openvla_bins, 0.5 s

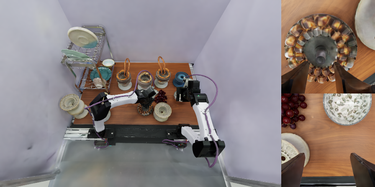R 307 32 867, 0 -12 99, 100 1 0, 68. L 45 93 956, 30 17 94, 73 60 -34, 36. Camera 961, 1 -50 -86

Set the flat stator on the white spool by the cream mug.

128 128 128 128 128 128 204 124 138 141 118 119 132 108
